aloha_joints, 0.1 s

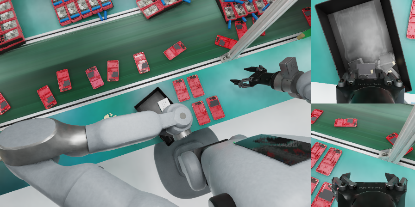R joints 13 -1 -96 136 81 -18 31, 322 -252 111, 54 20 -82, 34 -94 -1, 90. L joints -2 -40 86 -130 -146 -11 -69, 196 131 34, 0 0 -100, 13 -99 0, 43. Camera 179 201 805, 18 -6 -98, -30 -95 0
[-0.034, -0.705, 1.506, -2.277, -2.544, -0.185, -1.208, 0.42, 0.222, -0.011, -1.675, 2.373, 1.421, -0.311, 0.535, 0.88]

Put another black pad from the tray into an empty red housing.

[-0.119, -0.742, 1.413, -2.313, -2.677, -0.176, -1.298, 0.31, 0.222, -0.011, -1.675, 2.373, 1.421, -0.311, 0.535, 0.88]
